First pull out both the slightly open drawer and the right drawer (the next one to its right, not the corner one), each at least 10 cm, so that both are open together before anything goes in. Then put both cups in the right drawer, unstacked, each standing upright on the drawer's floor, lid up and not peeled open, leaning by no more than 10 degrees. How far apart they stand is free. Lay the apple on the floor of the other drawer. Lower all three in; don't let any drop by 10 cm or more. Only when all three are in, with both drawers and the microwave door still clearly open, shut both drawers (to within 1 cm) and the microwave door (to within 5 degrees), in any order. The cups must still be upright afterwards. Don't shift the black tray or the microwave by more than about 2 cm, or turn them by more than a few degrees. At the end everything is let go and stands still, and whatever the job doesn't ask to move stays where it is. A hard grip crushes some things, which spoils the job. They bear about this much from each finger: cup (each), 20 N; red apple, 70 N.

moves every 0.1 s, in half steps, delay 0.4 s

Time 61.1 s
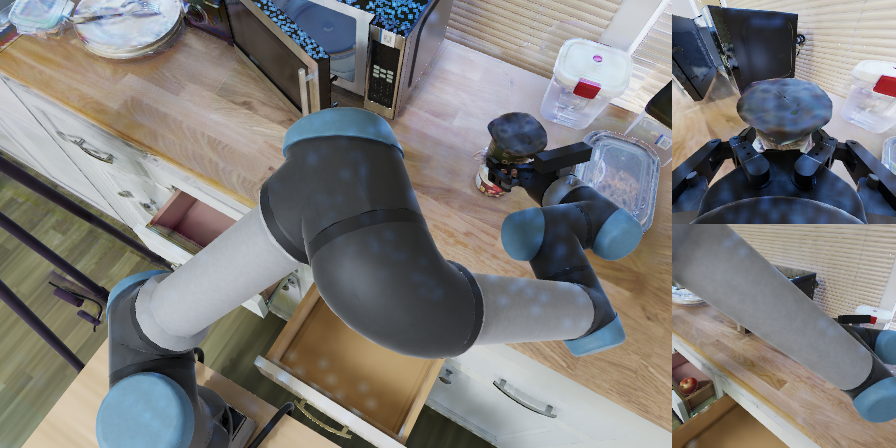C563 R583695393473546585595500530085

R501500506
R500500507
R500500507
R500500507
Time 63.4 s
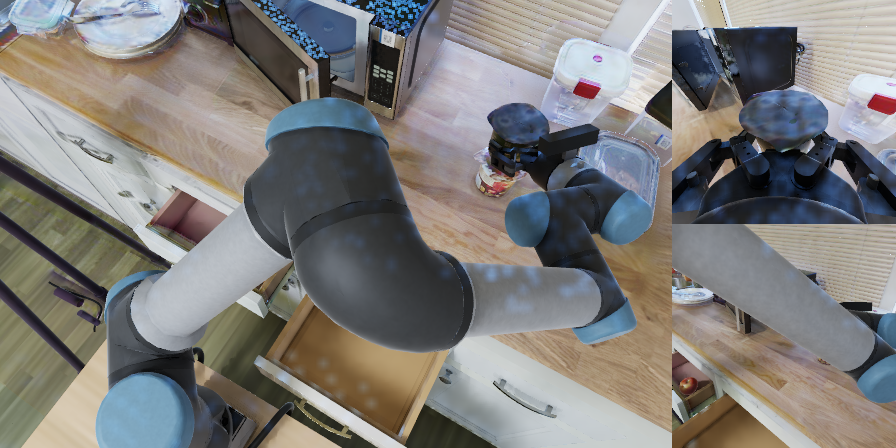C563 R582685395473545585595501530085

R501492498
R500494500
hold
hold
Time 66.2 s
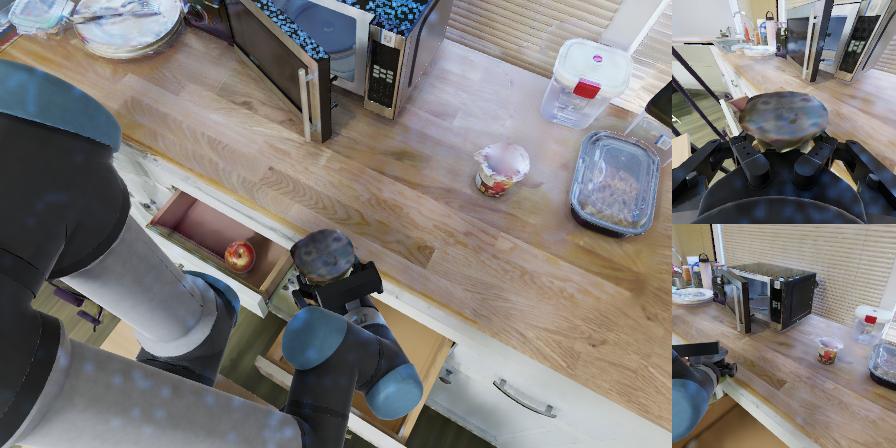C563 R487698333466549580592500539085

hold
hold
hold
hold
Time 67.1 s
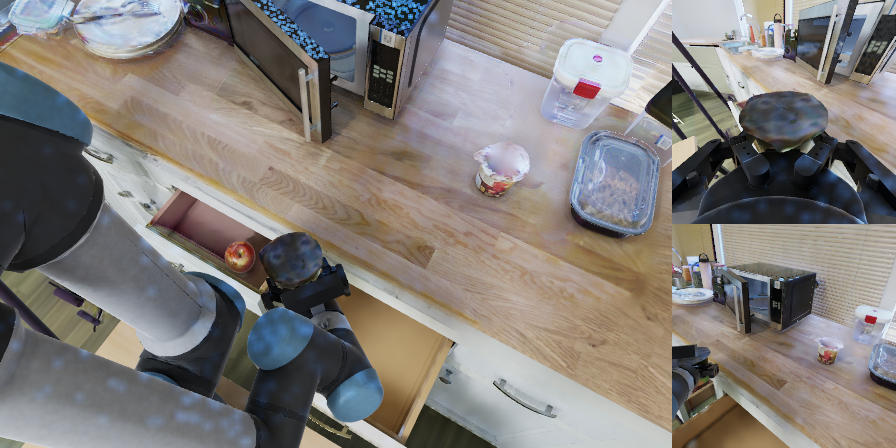C563 R479700333465547581592500540085

R561576472500488500500
R562594470500488500500
R558612472500488500500
R550624474500486500500
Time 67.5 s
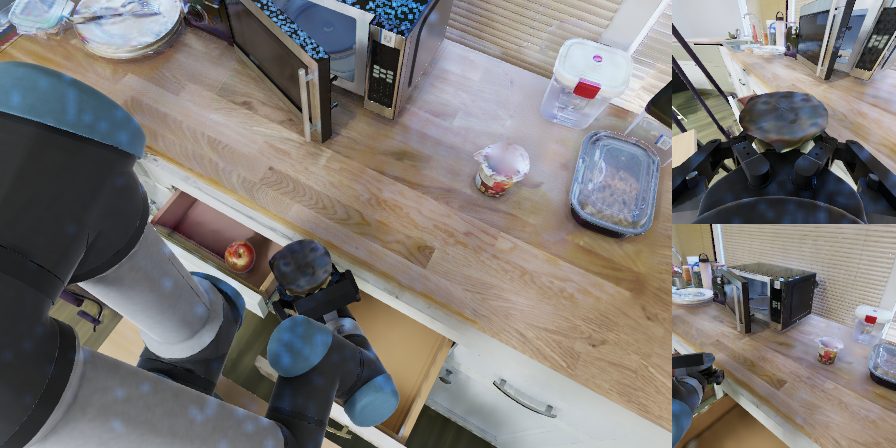C563 R485706330462547580590500543085

R538634477500486500500
R525634481500486500500
R514628487500488500500
R504612491500490500500
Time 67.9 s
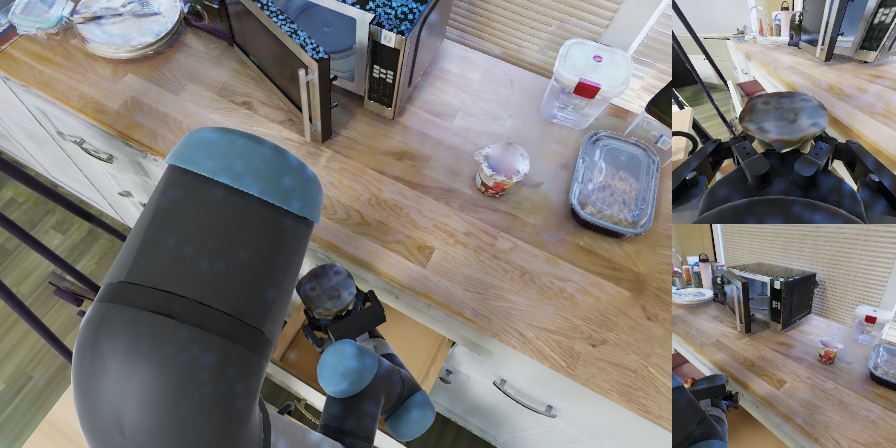C563 R496725325456547576586500550085

R499588494500494500500
R498556496
R498526499
R500508500
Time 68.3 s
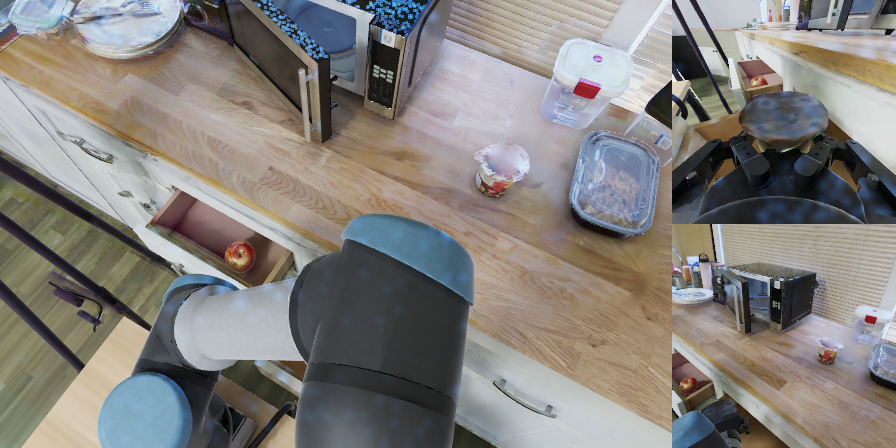C563 R499748322450547573582500557085

hold
hold
hold
hold
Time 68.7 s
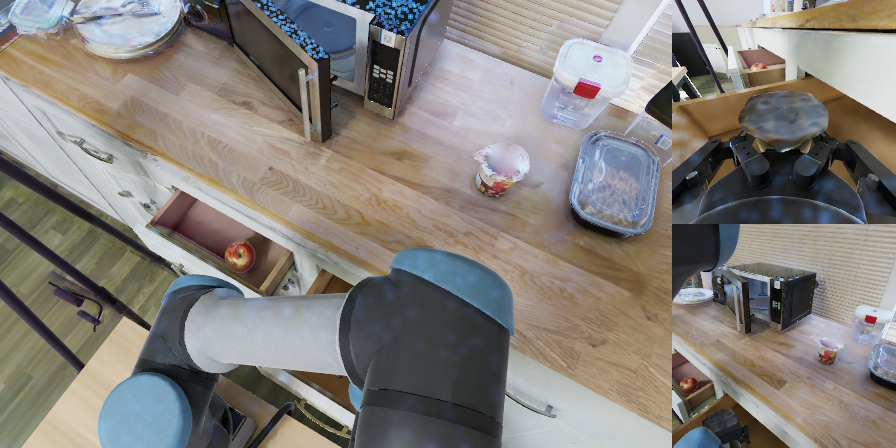C563 R498754321449547572582500558085

R505502511500502500500
R509504523500508500500
R509502523500508500500
R507502525500510500500
R506502523500508500500
R506502523501510503500
R505502521501508503500
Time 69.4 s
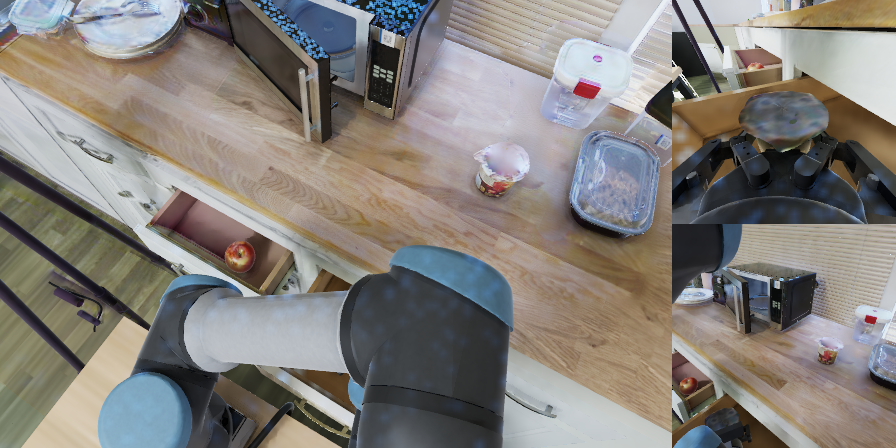C563 R500755324452547574584499555085

R504500522501508503500
R504502522500508500500
R501500516500506500500
R500502514500506500500
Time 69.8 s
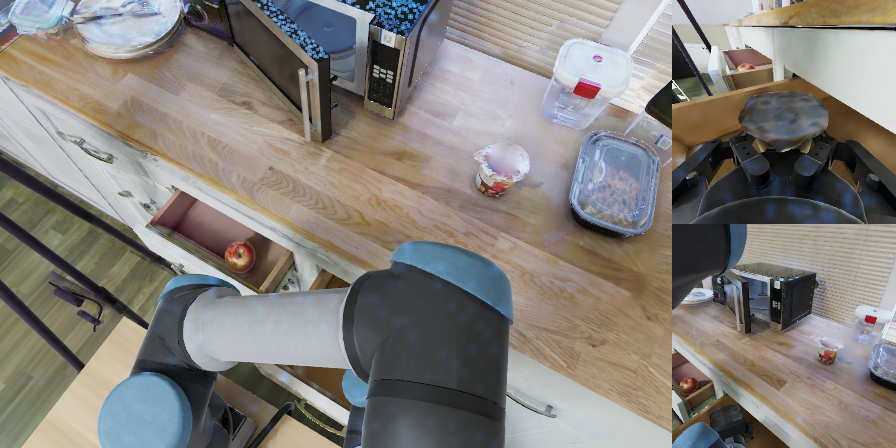C563 R501755328456547577586500550085

R501500516
R500502517500506500500
R501500516500506500500
R501502513500506500500
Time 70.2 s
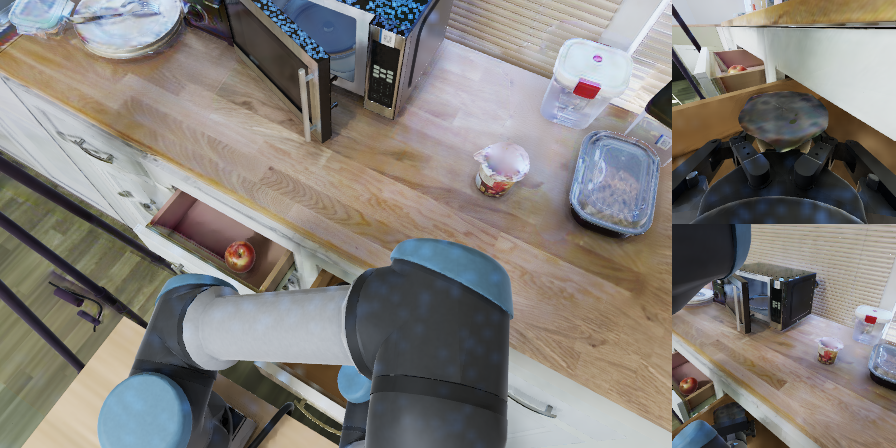C563 R502755331459547578588499547085

R502500508
R498504506
R499506504501502503500
R498508506
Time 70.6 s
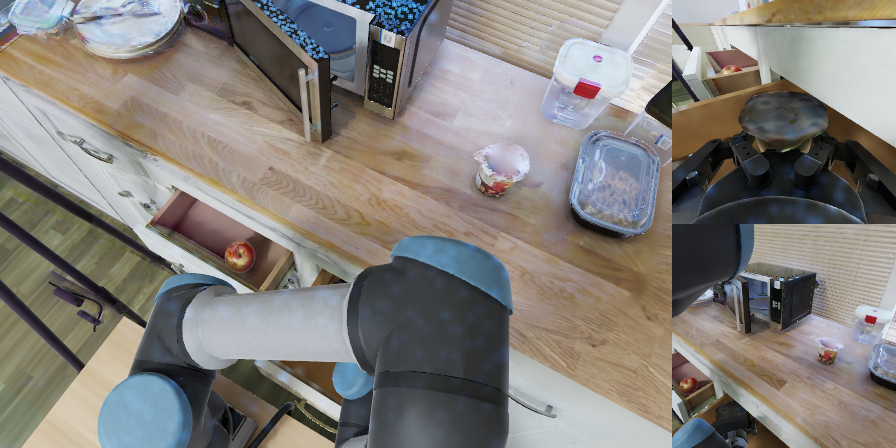C563 R503756333462547580590499543085

R501506506
R501506506
R502506504500502500500
R501506503
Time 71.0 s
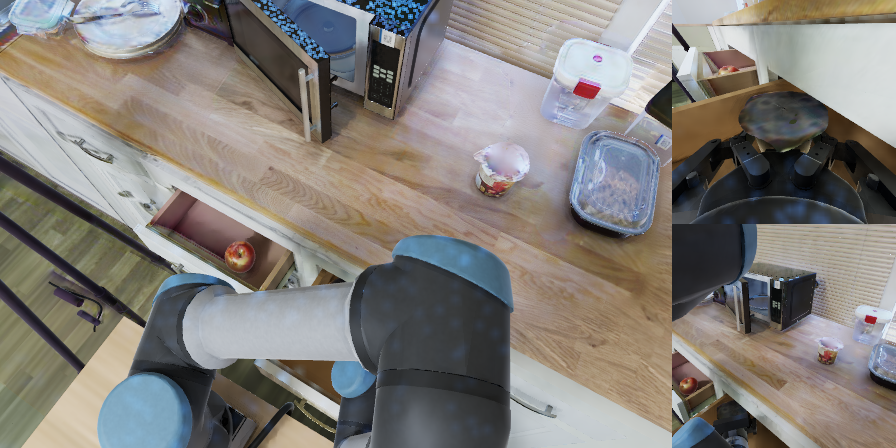C563 R503757334462546580590500543085

R501506503
R499506502
R500506500
R500506500
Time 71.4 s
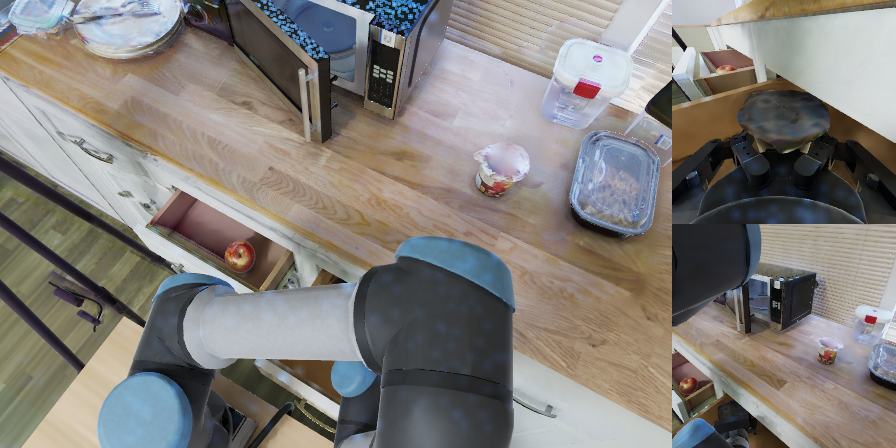C563 R504758335463547580591500542085

R500506500
R500506500
R500506500
R500506500
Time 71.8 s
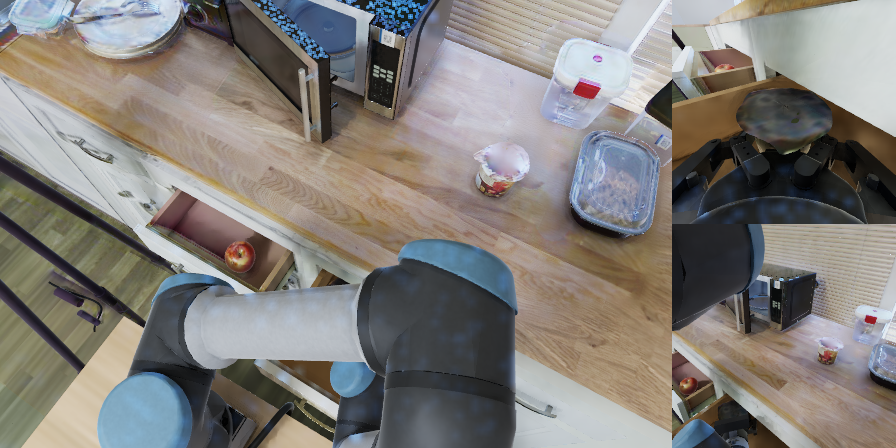C563 R503758335463546580591500542085

R500506500
R501504498
hold
hold
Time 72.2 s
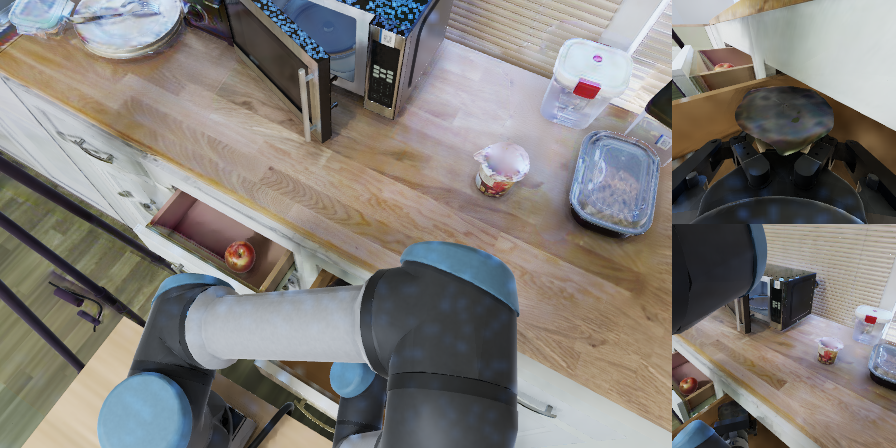C563 R503759335463546580591500542085

hold
R506496492
R511490481
R511490481
R511488481
R511488481
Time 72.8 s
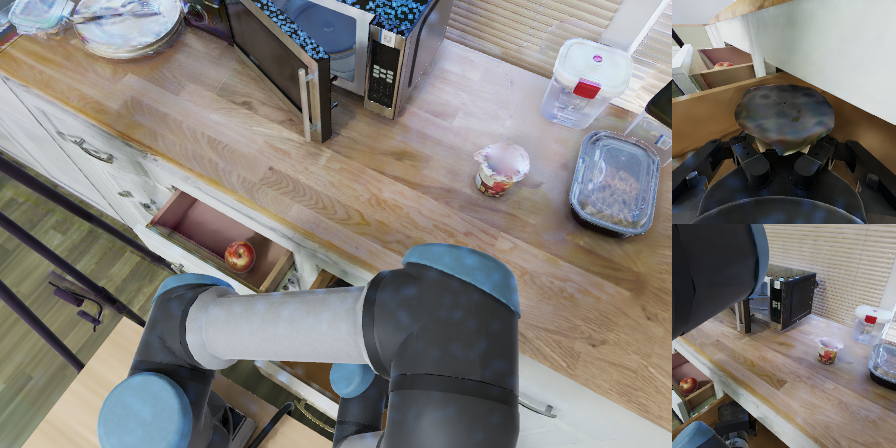C563 R503760335463546580591500542085

R512486479
R513486477
R511484476
R512486479
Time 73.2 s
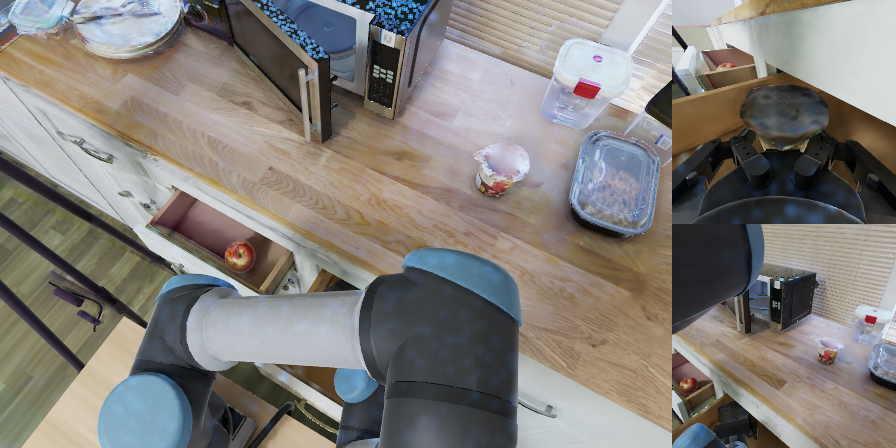C563 R505758331463546581591500542085

R511484481
R511482481
R510482482
R510482482
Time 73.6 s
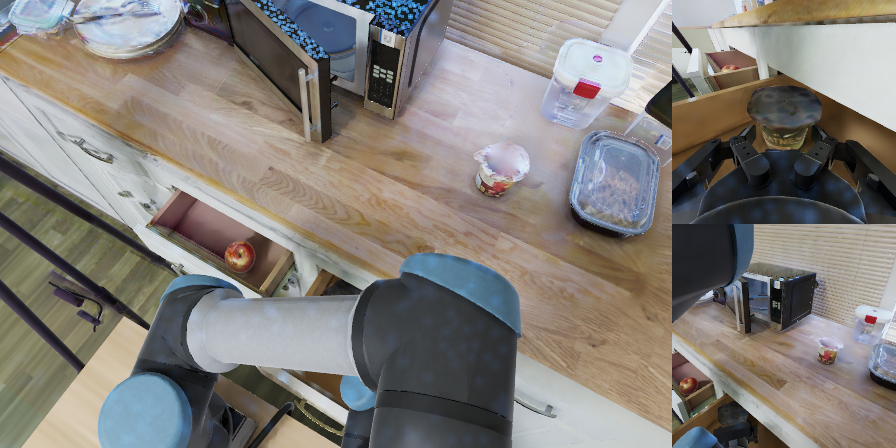C563 R506755327463546581591500542085

R511480481
R512482482
R507490490
R504496498
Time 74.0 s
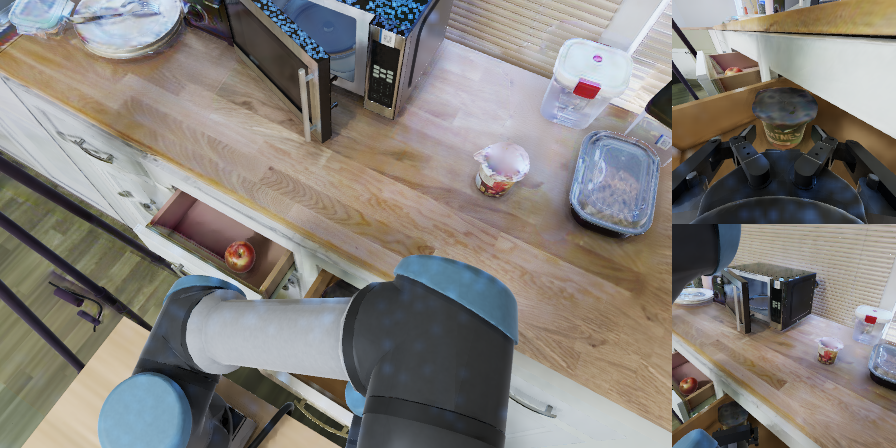C563 R508753325463546581591500542085

hold
hold
hold
hold
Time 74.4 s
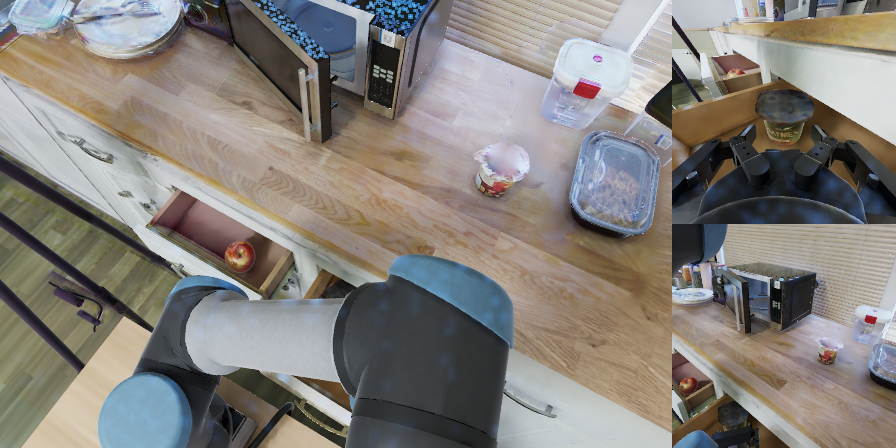C563 R509751323463546581591500542085

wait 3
R503496495495498497500
R514480480484492491500
R526458459470482484500
R538434441454476475500
R549414429444476469500
R556396422438480462500
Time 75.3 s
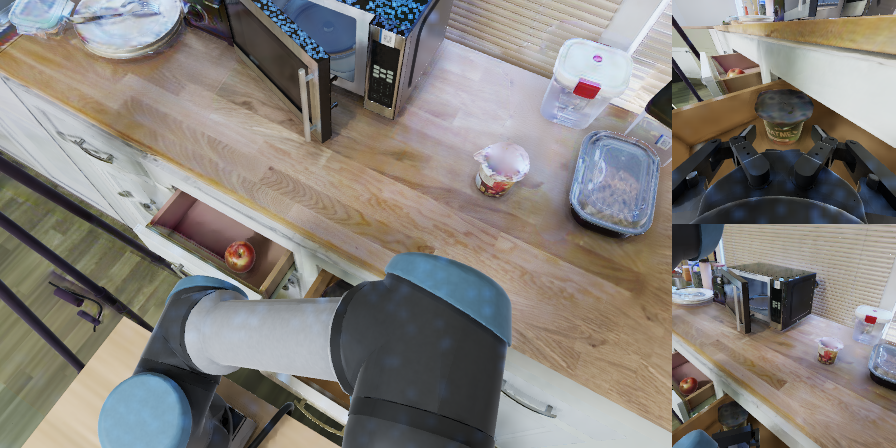C563 R509750322463548579591500542085

R555384424437486461500
R548384431443492463500
R536400447454498468500
R521432466471500478500
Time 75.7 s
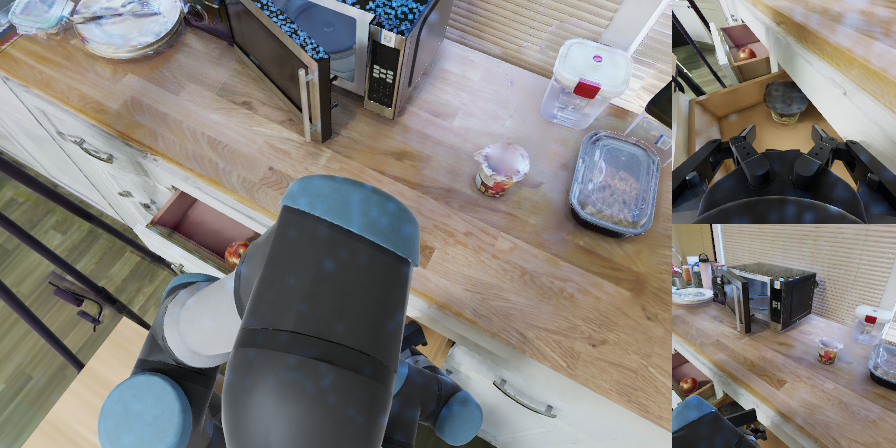C563 R518736309465578553583500555085

R507470486488500489500
R499494497
hold
hold
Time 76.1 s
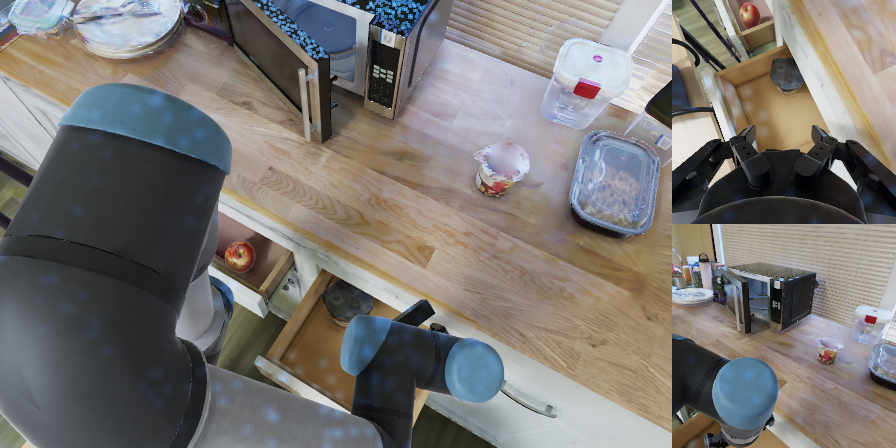C563 R526717298482595525581500558085

hold
hold
R510500510502502501500
R539496534511504502500
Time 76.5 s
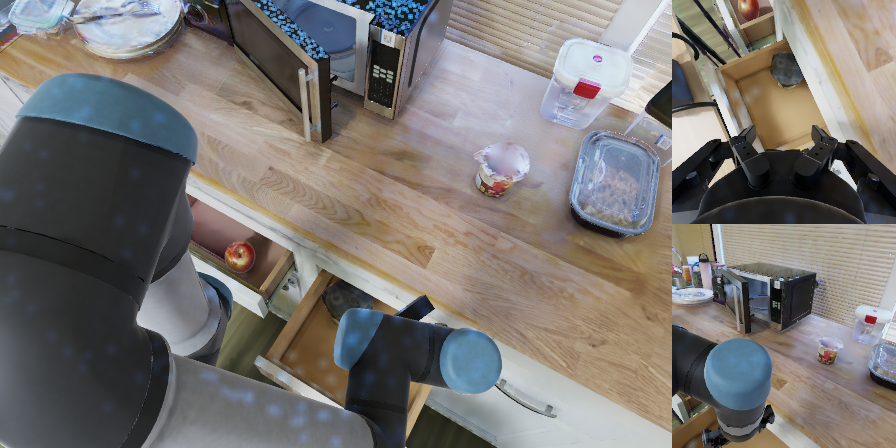C563 R526716298483596524581500558085

R582490571524508504500
R624486610534514507500
R651482643543518512500
R665482670549520517500
R665482687553520522500
R655486694552520526500
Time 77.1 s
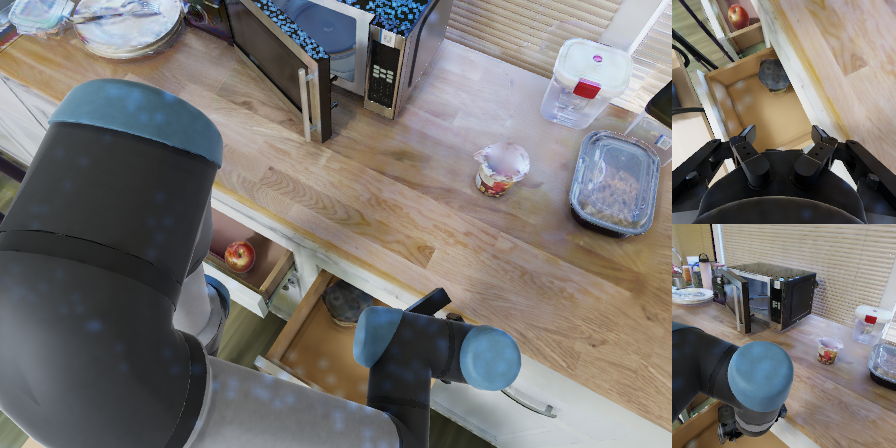C563 R538715308482592536584495554085

R639490693548518528500
R618496678546516529500
R593498654540512527500
R566500619530508523500
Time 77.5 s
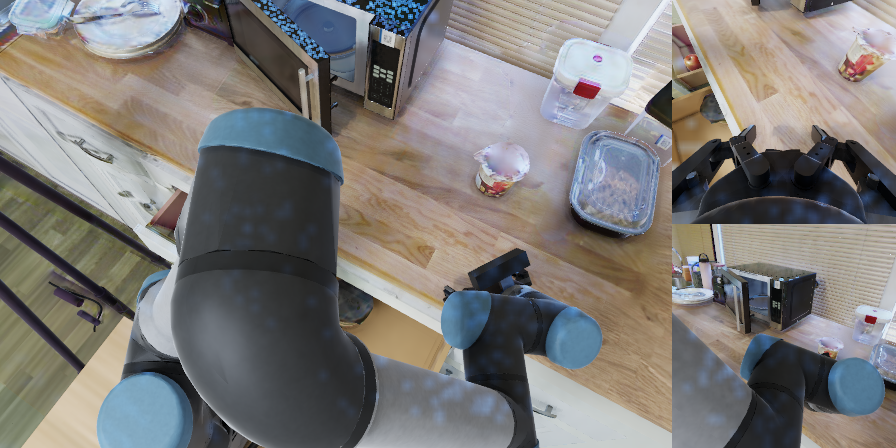C563 R567711341478573565591491540085

R541502574517504517500
R519502532507502507500
R504502508
hold
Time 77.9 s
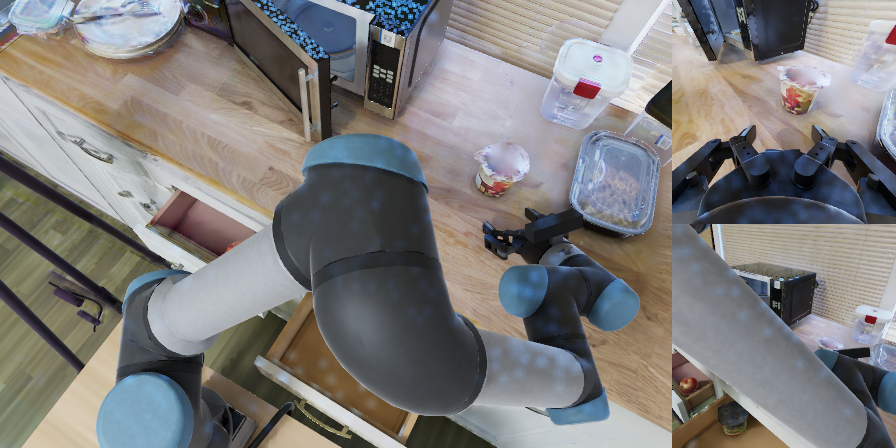C563 R585711369474550583595498531085

hold
hold
hold
hold
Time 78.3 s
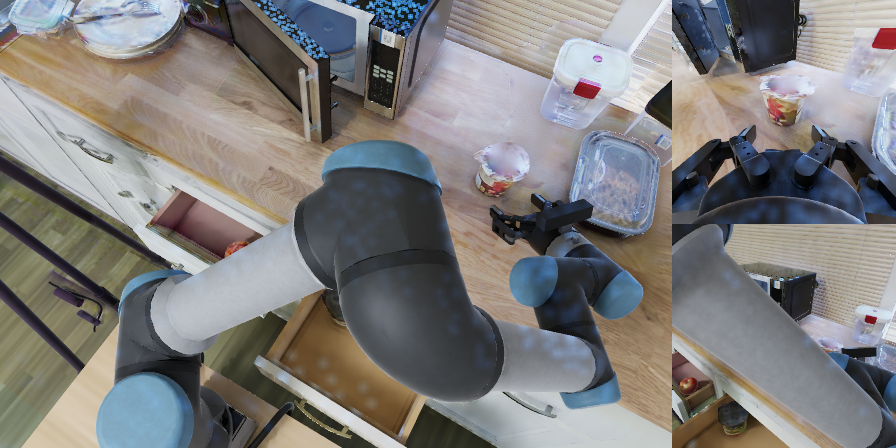C563 R587711373473547584595500530085

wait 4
R496500512
R494502523
R492502526
R490506525
R490508525
R490510525
R490510522
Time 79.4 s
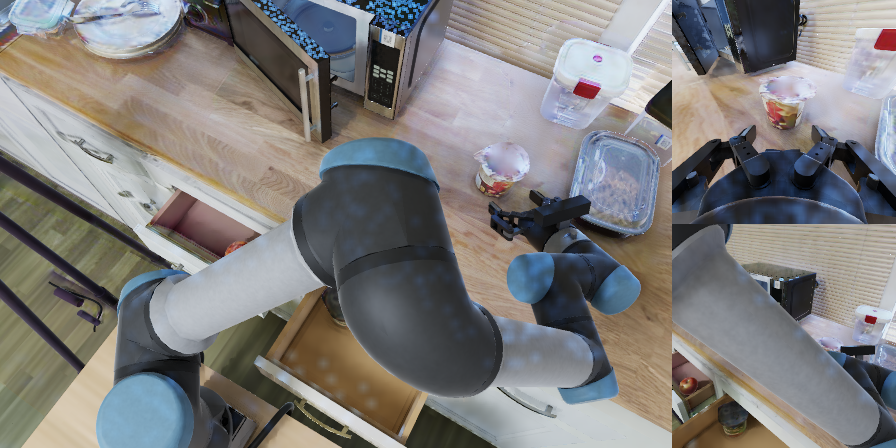C563 R586711377473547584595500530085

R491510520
R491512520
R491512516
R493510514
